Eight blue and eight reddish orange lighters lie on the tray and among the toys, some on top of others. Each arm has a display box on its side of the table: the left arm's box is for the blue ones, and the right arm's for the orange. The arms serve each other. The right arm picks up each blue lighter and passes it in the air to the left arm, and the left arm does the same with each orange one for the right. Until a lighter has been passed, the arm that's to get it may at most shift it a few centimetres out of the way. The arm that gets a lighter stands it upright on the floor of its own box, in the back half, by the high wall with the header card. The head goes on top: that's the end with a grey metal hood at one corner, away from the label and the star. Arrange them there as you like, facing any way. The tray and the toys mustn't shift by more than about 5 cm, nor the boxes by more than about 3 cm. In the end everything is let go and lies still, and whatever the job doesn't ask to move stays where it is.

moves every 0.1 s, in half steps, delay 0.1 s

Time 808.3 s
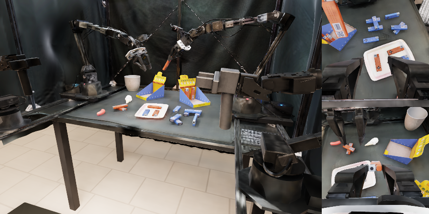C518 R516522518431565533455497411024 L484535509560575472553490584045

R547554538487522484490 L443576479530532524500
R547556538486522482490 L442574482529534522500
R548554536486522482490 L441570484529534522500
R551552532487522484490 L440566487527534523500
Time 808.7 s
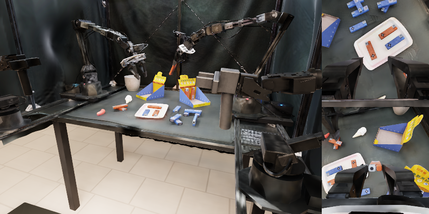C518 R524529525442573536443495418024 L476546505545585475570483569045

R552550530487520484490 L438564488527534523500
R554550529487520484490 L435562491526534524500
R555550526487522484490 L434560494526536524500
R556548524487522484490 L433558496526536524500
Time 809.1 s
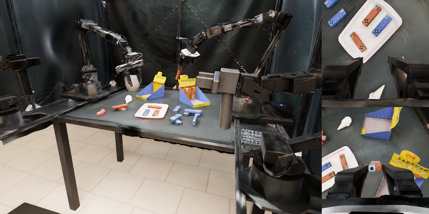C518 R532535530451579538434495425024 L468554503532593479583483553045

R557548521486522482490 L434554498525536522500
R559548520484522483490 L431552502525536522500
R558548518485522485490 L432548503524538525500
R559546516485524485490 L431548506524538525500
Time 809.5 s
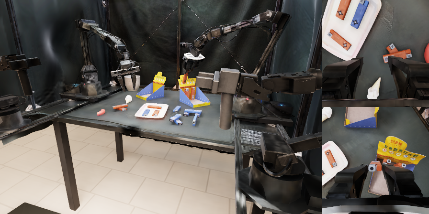C518 R541541534463585537425495434024 L459561502517598487594488531045

R559544511485524485490 L431546508524536525500
R559542511485522485490 L440550508520538520500
R559544511485522485490 L449556509517542519500
R551556517487522486490 L464558511512538512500
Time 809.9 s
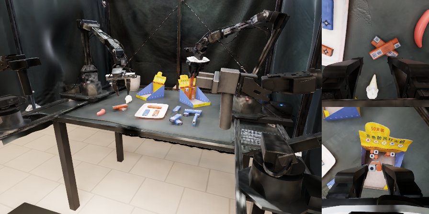C518 R551547537474590535416497446024 L450568501504600496600496506045

R540562522488518488490 L474556511508532509500
R527548517492512491490 L481540511505522507500
R515542515493508494490 L484524509504542505500
R506540515496504495490 L484512509503562503500
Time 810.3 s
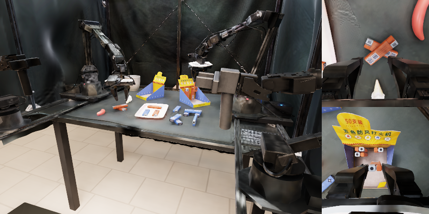C518 R557556541482593532411499455024 L448575502501600499598499482045

R502540514496504495490 L482510510503564503500
R504536514497504497490 L482508510504554505500
R505524507 L484506509502532504500
R504520505 L487504510502528504500
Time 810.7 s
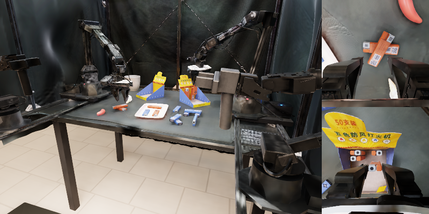C518 R556560543483593532410499456024 L448576502500600499587499450045

R502522504 L484504509502532504500
R500522504 L484504509503534503500
R502522506 L485504511503534503500
R502522506 L485502511502536504500
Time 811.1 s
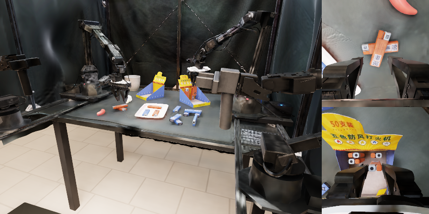C518 R556562544483593531410499456024 L448577502500600500576500435045

R502520504 L484502509502530504500
R503516501 L487500510502516504500
R504510498 L485502511502506504500
R506508498 L487500510
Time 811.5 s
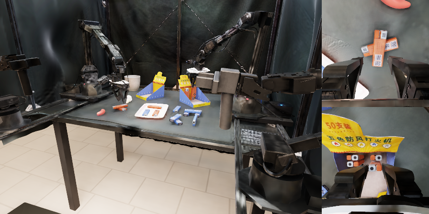C518 R555564545483593531410499456024 L448577502500600500565500424045

R505508496 L485502511
R505508496 L487500510
R505508496 L487502510
R505506496 L491500508
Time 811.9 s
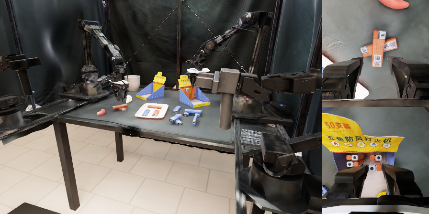C518 R556565545483594531410499456024 L447577502499600500565500424045

R504504498 L493500505
L497500503
hold
hold
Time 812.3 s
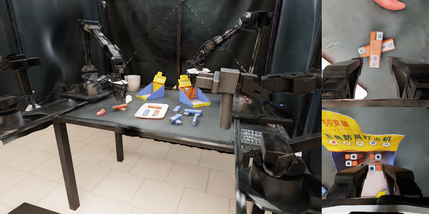C518 R556565545484594531410499456024 L446577503499600500565501424045

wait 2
R497510503 L502510499
R498520505 L501518502
R496524506 L503522501
R497516503 L501522502
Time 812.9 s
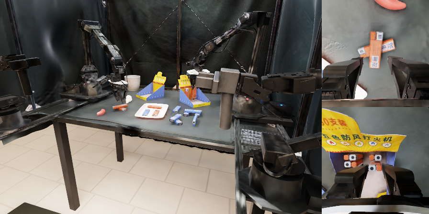C518 R556567546484594530410499456024 L446578503499600500565500424045

R499510503 L502522504
R497508503 L502522504
R498508505 L499524503
R496508506 L499524503
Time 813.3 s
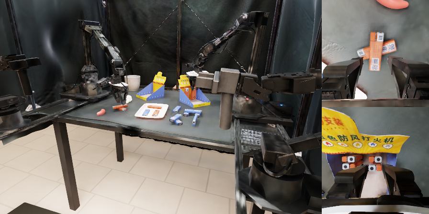C518 R555570546484594530410499456024 L446581503499600499565500424045

R496506506 L499524503
R495502504 L501518502
R497500503 L501512502
R497498503 L499508503
